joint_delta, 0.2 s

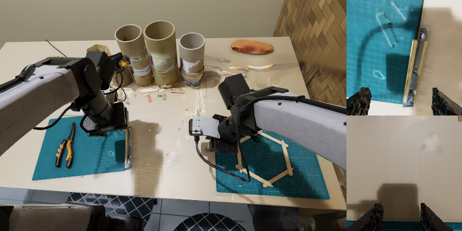R joints 26 99 57 -39 -21 -68, 263 -37 33, -2 39 -92, 100 8 0, 37. L joints 1 85 60 -63 -3 -20, 249 243 90, 2 4 -100, 34 -94 -4, 59. Camera 44 2 572, 49 14 -86, 15 -99 -8

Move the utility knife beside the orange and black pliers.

R513456557391515512501 L469477487474526535501
